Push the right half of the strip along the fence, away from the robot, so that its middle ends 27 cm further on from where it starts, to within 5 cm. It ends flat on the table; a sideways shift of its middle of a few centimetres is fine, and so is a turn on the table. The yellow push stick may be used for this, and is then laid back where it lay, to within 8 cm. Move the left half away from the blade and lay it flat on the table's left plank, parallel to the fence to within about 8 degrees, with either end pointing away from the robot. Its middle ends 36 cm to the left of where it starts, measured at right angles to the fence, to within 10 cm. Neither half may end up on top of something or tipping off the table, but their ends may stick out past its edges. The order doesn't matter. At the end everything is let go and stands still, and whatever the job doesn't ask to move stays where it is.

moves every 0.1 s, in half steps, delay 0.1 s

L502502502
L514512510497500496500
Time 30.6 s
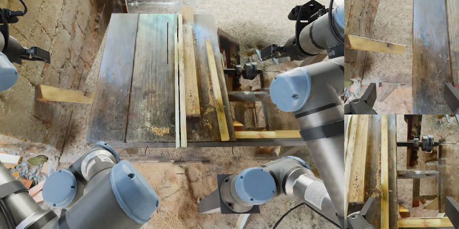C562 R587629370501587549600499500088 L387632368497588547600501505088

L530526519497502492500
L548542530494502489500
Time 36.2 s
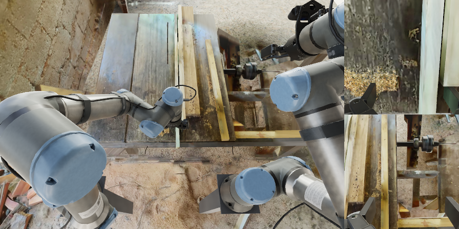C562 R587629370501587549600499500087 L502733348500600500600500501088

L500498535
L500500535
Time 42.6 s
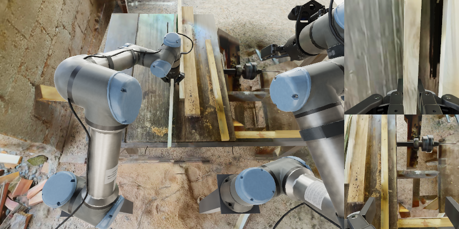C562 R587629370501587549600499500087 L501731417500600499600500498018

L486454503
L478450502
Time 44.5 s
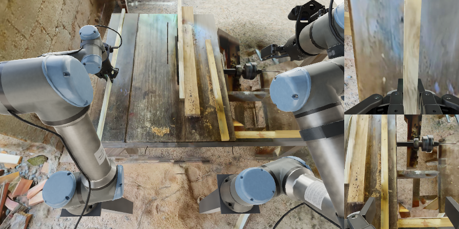C562 R587629370501587549600499500087 L417722417500600500600500501018

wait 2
L500508500
L500516500
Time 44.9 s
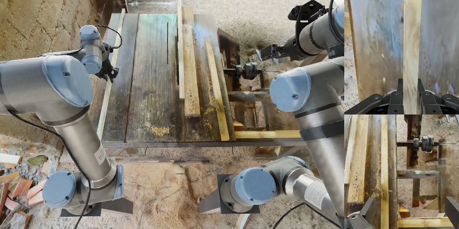C562 R587629370501587549600499500087 L417722417500600500600500501018

L500524500
L500526498
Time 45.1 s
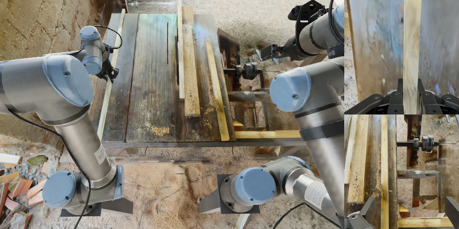C562 R587629370501587549600499500087 L417724417500600500600500501018

L500526498
L500524498
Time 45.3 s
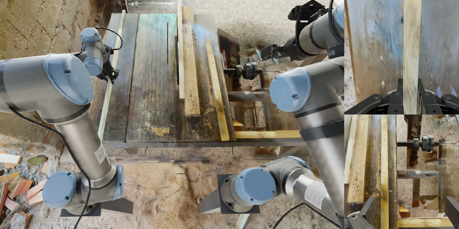C562 R587629370501587549600499500087 L417726417500600500600500501018

L500522500
L500520498
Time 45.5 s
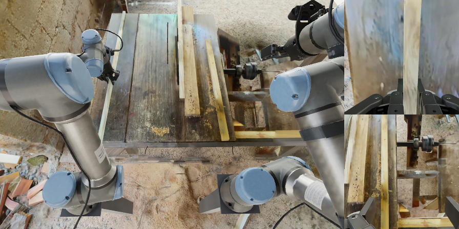C562 R587629370501587549600499500087 L417728417500600500600500501018

L500518498
L500514498
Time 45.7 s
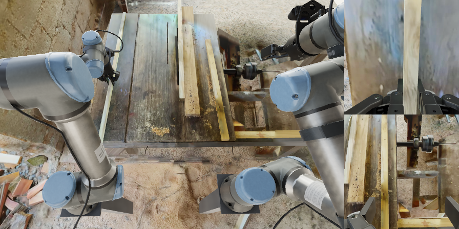C562 R587629370501587549600499500087 L417729417500600500600500501018

L500510500498500500540
L500508498498500500540
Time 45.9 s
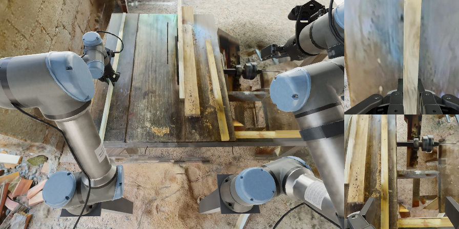C562 R587629370501587549600499500087 L417730417500600500600500501018

L500502498500500500540
L500498498500500500540
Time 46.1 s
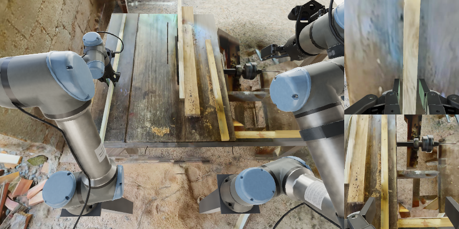C562 R587629370501587549600499500087 L417731417500600500600500501035

L500482498500500500540
L498466500500500500534
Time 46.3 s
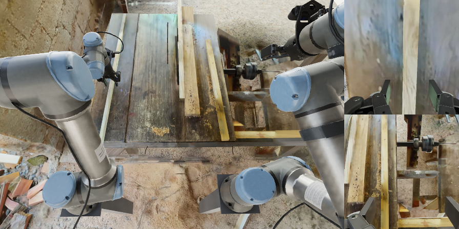C562 R587629370501587549600499500087 L417730417500600500600500501060

L498430502500500500522
L498406500500500500509
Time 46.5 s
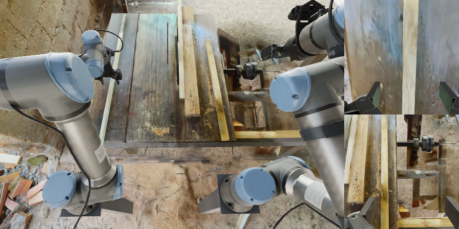C562 R587629370501587549600499500087 L417727417500600500600500501083

L500396500
L500404500
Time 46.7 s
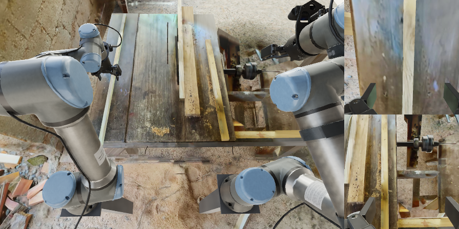C562 R587629370501587549600499500087 L417718417500600500600500501088

L498442500
L498474500
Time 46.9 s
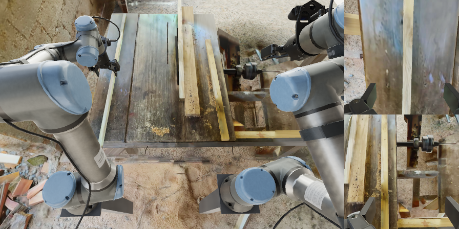C562 R587629370501587549600499500087 L417710417500600500600500501088

hold
hold
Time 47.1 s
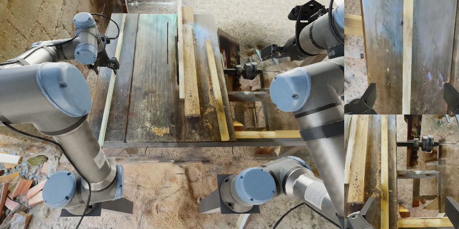C562 R587629370501587549600499500087 L417708417500600500600500501088

hold
hold
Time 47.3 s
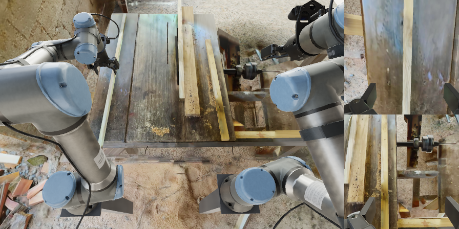C562 R587629370501587549600499500087 L417708417500600500600500501088

hold
hold
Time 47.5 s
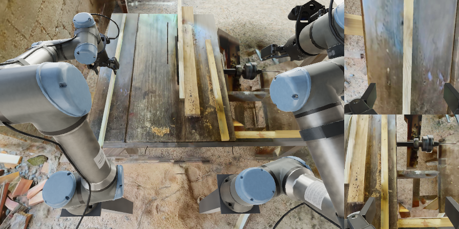C562 R587629370501587549600499500087 L417708417500600500600500501088

hold
hold
